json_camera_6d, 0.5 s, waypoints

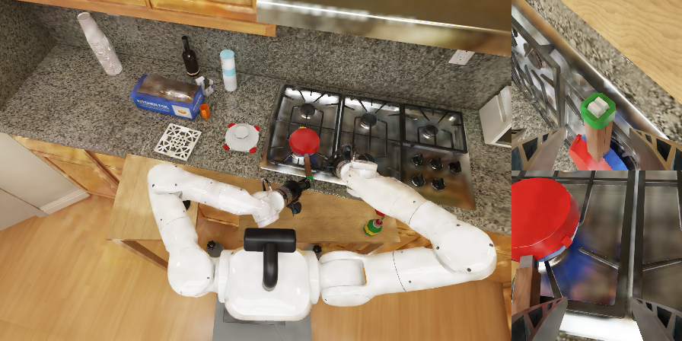R 304 -25 1133, -3 -19 98, 99 10 5, 49. L 188 46 1132, 57 -25 78, -70 35 62, 49. Camera 1102, -1 -47 -88
{"right": {"position": [0.304, -0.025, 1.133], "rotation": [0.112, -0.977, -0.183, 0.993, 0.103, 0.054], "gripper": 0.049}, "left": {"position": [0.188, 0.046, 1.132], "rotation": [0.429, 0.903, -0.021, -0.703, 0.348, 0.620], "gripper": 0.049}}

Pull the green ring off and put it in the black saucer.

{"right": {"position": [0.214, -0.035, 1.169], "rotation": [-0.033, -0.998, 0.060, 0.999, -0.033, 0.013], "gripper": 0.049}, "left": {"position": [0.188, 0.046, 1.132], "rotation": [0.430, 0.903, -0.022, -0.703, 0.350, 0.619], "gripper": 0.050}}
